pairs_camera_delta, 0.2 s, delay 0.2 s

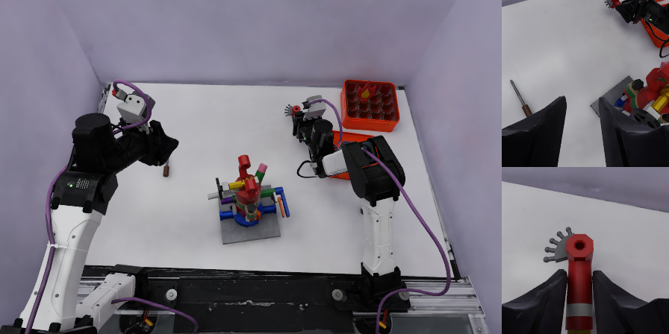R 162 -167 1141, -24 -76 60, 97 -21 13, 24. L -189 -64 776, 51 -50 70, 86 34 -38, 31. Camera 965, 0 -51 -86

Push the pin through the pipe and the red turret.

R: position x=-12 y=-12 z=-82 rotation rx=+2.7 ry=+2.2 rz=-7.1 grip=-24 | L: position x=-19 y=+5 z=+57 rotation rx=-13.7 ry=-6.9 rz=-4.7 grip=+1
